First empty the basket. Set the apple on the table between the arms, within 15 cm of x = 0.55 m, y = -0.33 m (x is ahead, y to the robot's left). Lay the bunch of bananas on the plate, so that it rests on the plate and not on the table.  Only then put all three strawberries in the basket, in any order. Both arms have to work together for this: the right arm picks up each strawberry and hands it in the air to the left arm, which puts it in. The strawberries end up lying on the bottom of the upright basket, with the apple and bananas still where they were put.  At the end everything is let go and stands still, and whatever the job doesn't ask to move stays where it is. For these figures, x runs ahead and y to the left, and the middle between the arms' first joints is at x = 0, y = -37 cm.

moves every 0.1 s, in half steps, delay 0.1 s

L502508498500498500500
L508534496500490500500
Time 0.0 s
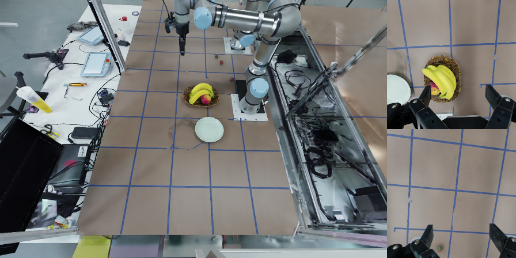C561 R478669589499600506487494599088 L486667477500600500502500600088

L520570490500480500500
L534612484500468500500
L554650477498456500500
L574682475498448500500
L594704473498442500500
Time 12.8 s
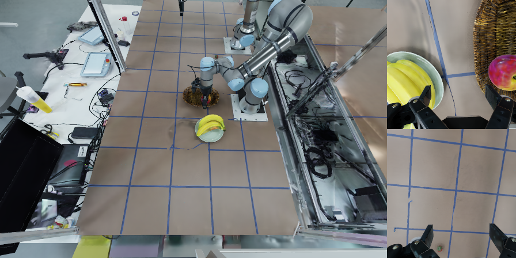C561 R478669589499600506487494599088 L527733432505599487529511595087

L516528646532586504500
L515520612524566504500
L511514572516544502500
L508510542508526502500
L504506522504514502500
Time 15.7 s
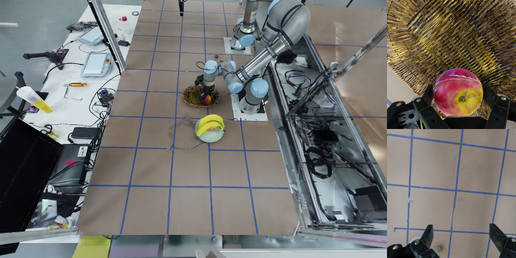C561 R478669589499600506487494599088 L530749451500600500563500577070

L502480500500500500460
L502466500500500500460
L500456498500500500460
L498450498500500500460
L498448498
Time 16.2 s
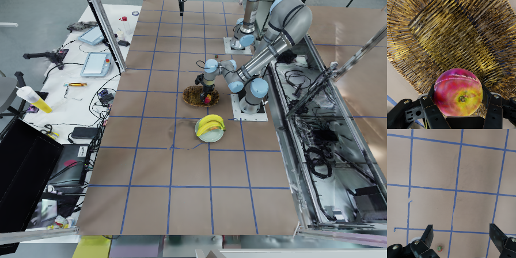C561 R478669589499600506487494599088 L530746451500600501563499577069

L498450500
L498460500
L498472500
L498482500
L498490500
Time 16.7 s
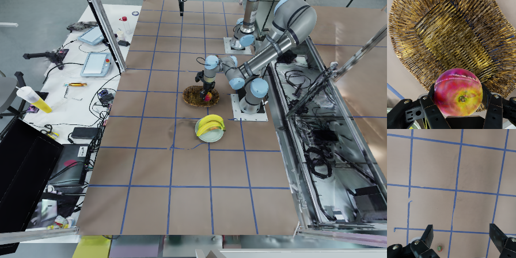C561 R478669589499600506487494599088 L530740451501600501563499578069

L498494500
L498496500
hold
hold
hold
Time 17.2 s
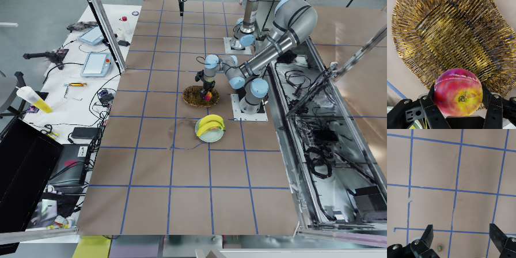C561 R478669589499600506487494599088 L530739451500600501563499577069

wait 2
L488498506500506500490
L452488525500522500490
L401478557500544500490
L345470604500568500490
L300474660500588500490
L334484642500574500490
L324498688500584500490
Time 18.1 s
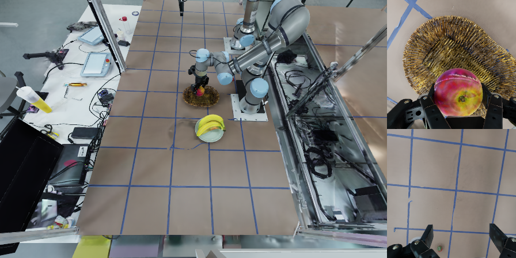C561 R478669589499600506487494599088 L513735461500600500580500559069

L333516728500588500490
L370518692500572500490
L382530717500574500490
L404538713500568500490
L428536685500556500490
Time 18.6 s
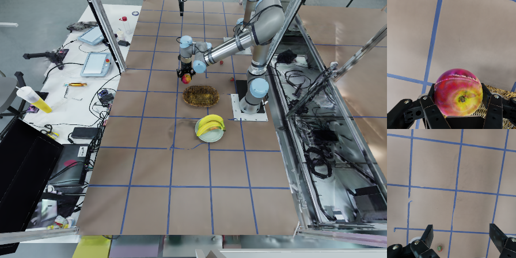C561 R478669589499600506487494599088 L490736491500600500598500522069

L454530635500540500490
L475520584500524500490
L489512544500514500490
L494506522500506498490
L498504510
